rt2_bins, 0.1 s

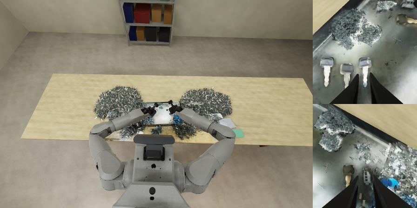R 622 -145 33, 46 30 -84, 56 -83 1, 24. L 593 30 20, 39 -41 -83, -72 -69 0, 18. Camera 43 -13 1327, 44 2 -90, 4 -100 0

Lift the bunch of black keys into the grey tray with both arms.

0 128 128 128 128 128 128 186 128 128 128 128 128 128 201
